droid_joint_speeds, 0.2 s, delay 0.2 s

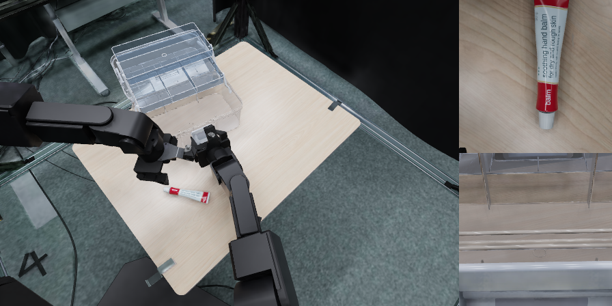R joints -37 0 46 -57 -24 18 9, 555 140 64, 56 79 -23, 82 -58 0, 66. L joints 70 -45 -86 109 72 -8 -73, 383 136 139, 8 -19 -98, -95 -30 -2, 68. Camera 182 -137 744, 45 22 -86, 45 -89 0

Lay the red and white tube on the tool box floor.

[0.01, 0.01, 0.00, -0.01, 0.00, 0.00, 0.01, 0.44, 0.07, 0.01, -0.10, 0.01, 0.01, 0.04, 0.08, 0.32]
